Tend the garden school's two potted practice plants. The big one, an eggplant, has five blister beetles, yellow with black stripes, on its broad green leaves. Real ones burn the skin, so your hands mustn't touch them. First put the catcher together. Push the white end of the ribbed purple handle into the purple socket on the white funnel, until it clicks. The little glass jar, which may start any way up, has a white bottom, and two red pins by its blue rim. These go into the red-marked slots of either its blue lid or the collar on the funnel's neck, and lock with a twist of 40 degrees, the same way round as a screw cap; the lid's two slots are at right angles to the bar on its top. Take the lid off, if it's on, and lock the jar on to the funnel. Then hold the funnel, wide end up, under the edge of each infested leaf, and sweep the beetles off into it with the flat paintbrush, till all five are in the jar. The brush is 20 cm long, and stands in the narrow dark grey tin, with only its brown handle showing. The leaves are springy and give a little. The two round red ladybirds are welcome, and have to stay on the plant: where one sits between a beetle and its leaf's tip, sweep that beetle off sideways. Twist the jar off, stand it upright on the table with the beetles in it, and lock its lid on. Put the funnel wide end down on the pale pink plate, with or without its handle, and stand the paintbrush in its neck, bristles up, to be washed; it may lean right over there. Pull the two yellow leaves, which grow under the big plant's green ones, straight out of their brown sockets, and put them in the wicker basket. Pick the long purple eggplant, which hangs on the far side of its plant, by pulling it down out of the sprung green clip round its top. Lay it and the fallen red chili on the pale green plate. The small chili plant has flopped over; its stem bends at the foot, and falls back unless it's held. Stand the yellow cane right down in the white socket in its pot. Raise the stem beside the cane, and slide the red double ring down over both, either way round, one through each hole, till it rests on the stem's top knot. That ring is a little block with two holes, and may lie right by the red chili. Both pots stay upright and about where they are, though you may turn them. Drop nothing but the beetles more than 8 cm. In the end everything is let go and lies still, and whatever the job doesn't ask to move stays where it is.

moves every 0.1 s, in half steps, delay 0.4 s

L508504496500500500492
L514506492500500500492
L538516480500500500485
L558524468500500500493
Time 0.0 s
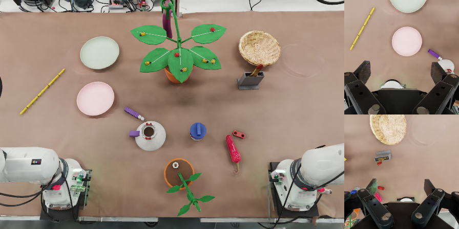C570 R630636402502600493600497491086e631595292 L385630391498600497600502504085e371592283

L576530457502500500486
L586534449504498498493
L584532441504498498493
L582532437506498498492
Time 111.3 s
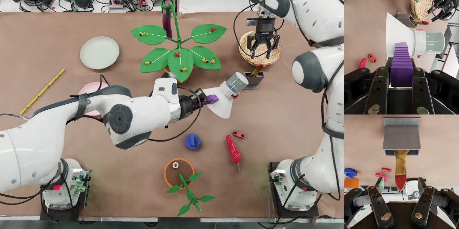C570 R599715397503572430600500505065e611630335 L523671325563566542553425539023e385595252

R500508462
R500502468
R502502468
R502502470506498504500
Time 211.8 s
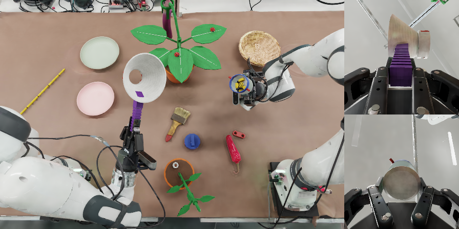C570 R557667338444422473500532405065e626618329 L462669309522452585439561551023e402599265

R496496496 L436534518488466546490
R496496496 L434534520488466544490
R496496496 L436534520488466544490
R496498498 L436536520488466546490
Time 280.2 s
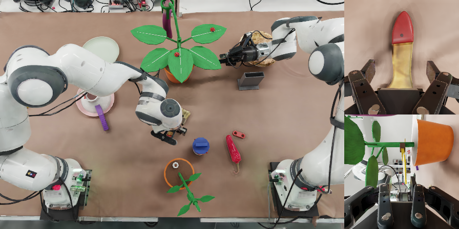C570 R552722403402499478500600500036e626633340 L495763326502600505410500543074e404621323

L500500502500500500460
L500500502500500500462
L500500502500500500462
L500500500500500500462
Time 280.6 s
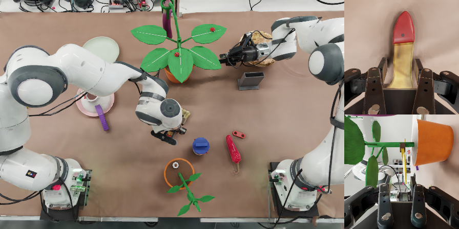C570 R552722403402499478500600500036e626633340 L495763326502600505410500543041e404621323

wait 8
L500494500
L500490500
L500476500
L500462500
L496442500
L490424502
L468416508504496504490
L448412516510494506490
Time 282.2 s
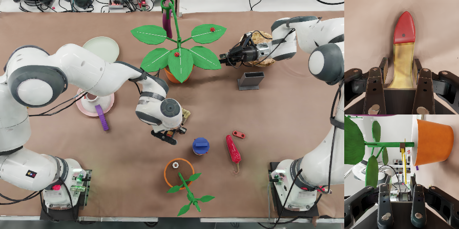C570 R552722403402499478500600500036e626633340 L495762327503600505410500543038e403620323

L416420521520488508490
L388430521526482512490
L394446515524484512490
L388454515526480510490
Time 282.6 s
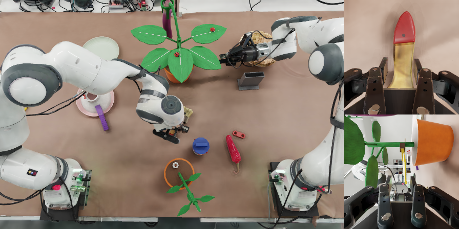C570 R552722403402499478500600500036e626633340 L498756327505600505409502542038e401618322

L382458521530478510490
L384464525530478508490
L378462533534476508490
L376460537536476506490
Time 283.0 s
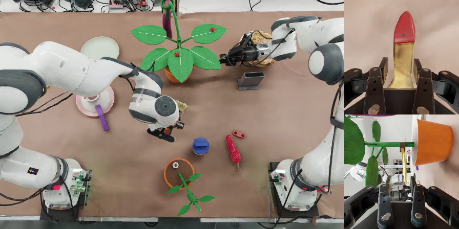C570 R552722403402499478500600500036e626633340 L490749330502599514407497536038e397610315

L382460537536478506490
L382454541538478506490
L382448543538476506490
L388448543536476508490
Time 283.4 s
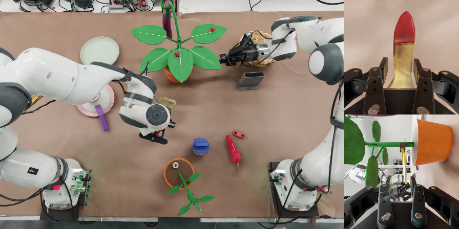C570 R552722403402499478500600500036e626633340 L480746331497597523404491526038e394604307

L380432553542474508490
L374416563546470510490
L369398573550466510490
L394412559540476508490
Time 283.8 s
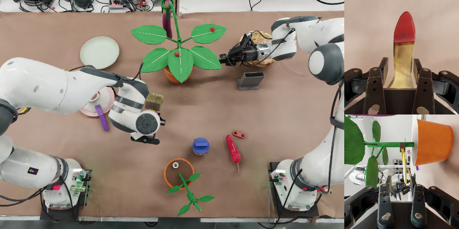C570 R552722403402499478500600500036e626633340 L466743335492593537402486512038e391598295

L394404561540474508490
L388398561540470508490
L374390569542464510490
L396412549532472508490
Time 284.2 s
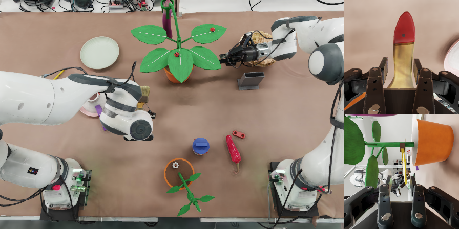C570 R552722403402499478500600500036e626633340 L454737342483586548402482498038e388595286

L400424541530474506490
L398436533528474506490
L392440535528472506490
L384444537530472506490
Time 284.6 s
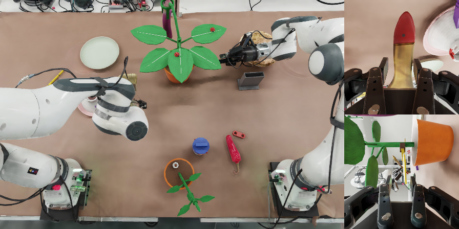C570 R552722403402499478500600500036e626633340 L442724352473574562404481481038e384593273

L380448539532472506490
L382452537534474508490
L378458535534474508490
L378464533534474508490
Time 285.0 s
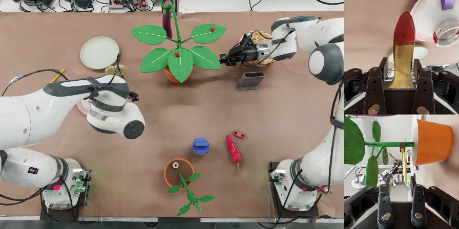C570 R552722403402499478500600500036e626633340 L434717357466567566406482470038e382593267

L378468529534476508490
L376470529534476510490
L380472525532478510490
L392476521528478508490
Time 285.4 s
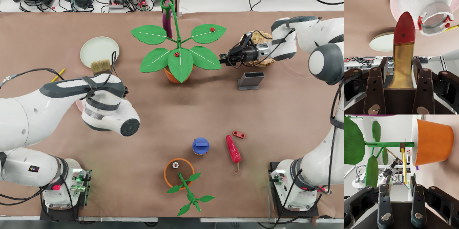C570 R552722403402499478500600500036e626633340 L421713363456557569411486456038e381593264

L412480515522482508490e502500504
L426484511518484508490
L436490508514486506490
L440496506512488506490
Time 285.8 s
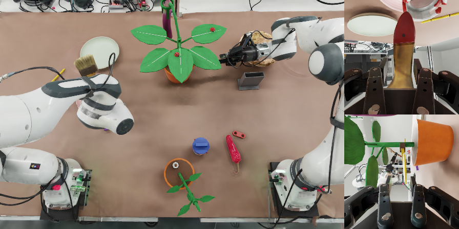C570 R552722403402499478500600500036e626633340 L405710368446544572418493443038e382593265

L442500506508488506490
L446502504506488506490
L450502502506490504490
L454500502506490504490
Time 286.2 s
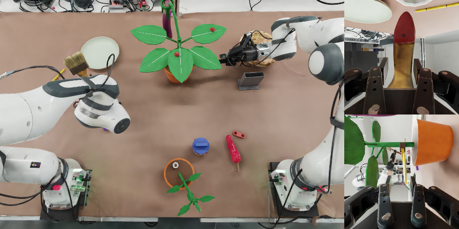C570 R552722403402499478500600500036e626633340 L398707370442537573421497438038e383593266

L454500502506490506490
L452498502506490506490
L458500500504492506490
L464502498502494504490
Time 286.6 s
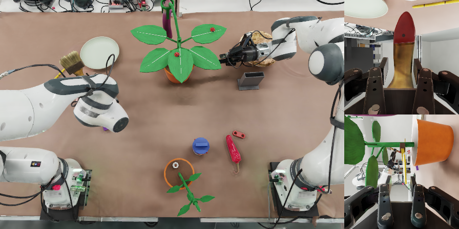C570 R552722403402499478500600500036e626633340 L393707372439533572424500436038e383593268

L468502496500494504490
L470500496500494506490
L470500496500494506490
L470500496500494506490
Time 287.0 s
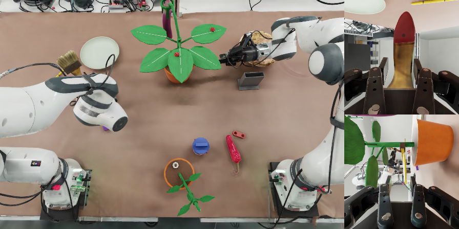C570 R552722403402499478500600500036e626633340 L391707373438531572425501434038e383593270

L472500496500494504490
L472500496500496504490
L472500496500496504490
L472500496500496504490
L472500496500494504490
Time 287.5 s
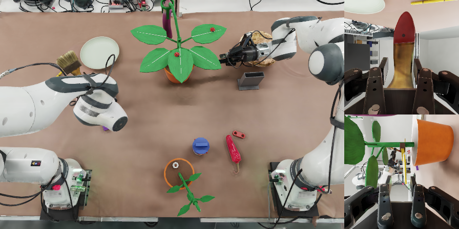C570 R552722403402499478500600500036e626633340 L391707373437531572425501434038e383593270

L472500496500494504490
L474500496500496504490
L478500496
L480500496
L480498496
L480498496
L480498496
